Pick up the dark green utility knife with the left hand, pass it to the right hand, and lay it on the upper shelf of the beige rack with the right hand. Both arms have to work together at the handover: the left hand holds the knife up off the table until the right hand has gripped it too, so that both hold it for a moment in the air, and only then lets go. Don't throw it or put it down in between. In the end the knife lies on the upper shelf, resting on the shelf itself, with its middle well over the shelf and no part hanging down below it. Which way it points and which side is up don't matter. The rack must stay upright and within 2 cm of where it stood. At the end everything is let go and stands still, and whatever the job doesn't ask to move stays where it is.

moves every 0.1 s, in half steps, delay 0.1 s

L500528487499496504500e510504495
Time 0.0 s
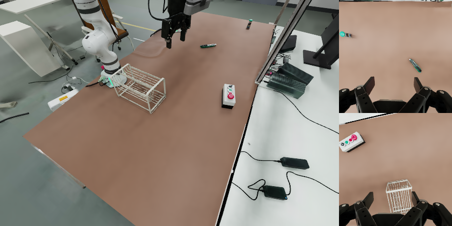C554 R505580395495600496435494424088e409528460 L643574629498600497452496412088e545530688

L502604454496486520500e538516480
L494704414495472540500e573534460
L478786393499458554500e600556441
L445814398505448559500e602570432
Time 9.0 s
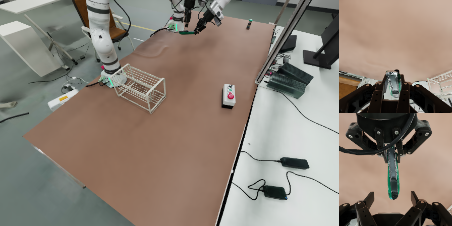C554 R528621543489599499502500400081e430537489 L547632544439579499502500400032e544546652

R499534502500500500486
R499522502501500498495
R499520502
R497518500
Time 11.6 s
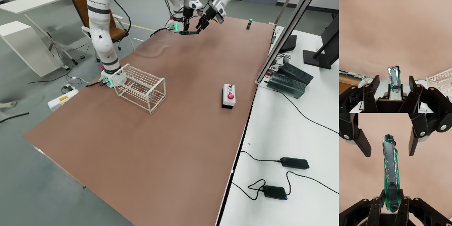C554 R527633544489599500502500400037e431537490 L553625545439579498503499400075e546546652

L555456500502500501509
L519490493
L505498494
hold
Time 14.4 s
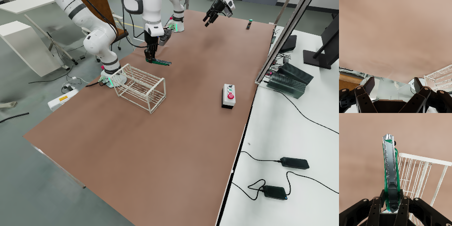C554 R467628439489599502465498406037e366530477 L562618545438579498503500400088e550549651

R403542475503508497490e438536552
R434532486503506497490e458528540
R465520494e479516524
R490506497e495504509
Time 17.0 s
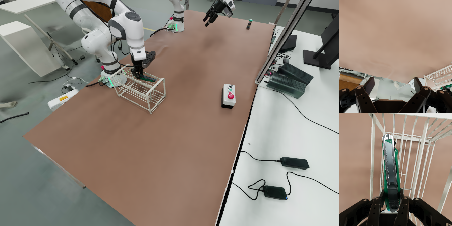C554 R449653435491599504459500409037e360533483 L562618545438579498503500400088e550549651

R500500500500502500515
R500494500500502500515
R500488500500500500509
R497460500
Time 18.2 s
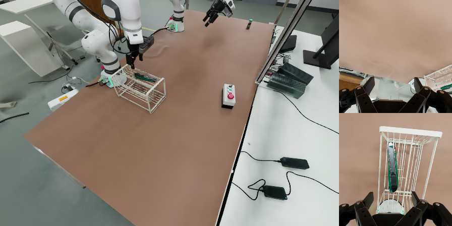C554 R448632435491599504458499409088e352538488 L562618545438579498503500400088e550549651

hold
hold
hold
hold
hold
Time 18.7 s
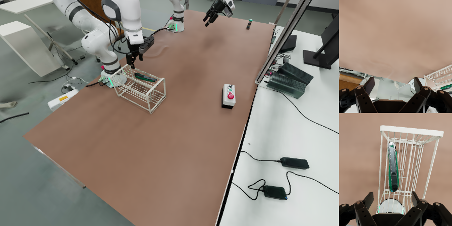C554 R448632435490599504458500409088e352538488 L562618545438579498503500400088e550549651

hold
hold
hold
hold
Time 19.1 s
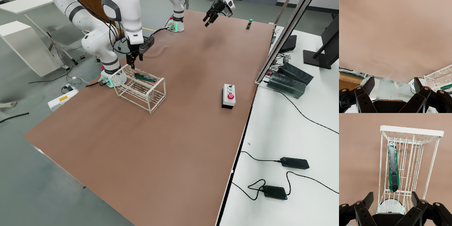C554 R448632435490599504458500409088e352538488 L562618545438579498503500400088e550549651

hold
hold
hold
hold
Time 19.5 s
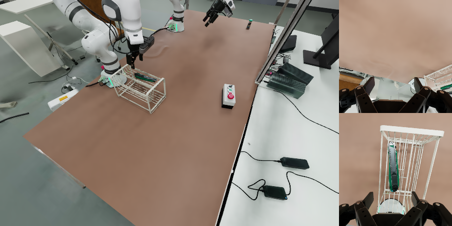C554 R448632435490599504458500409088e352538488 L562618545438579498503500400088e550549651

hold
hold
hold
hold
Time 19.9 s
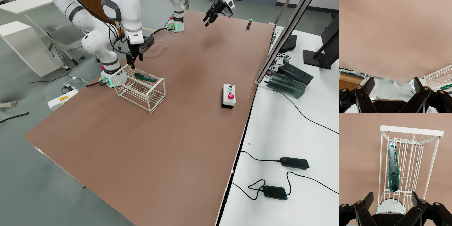C554 R448632435490599504458500409088e352538488 L562618545438579498503500400088e550549651

done
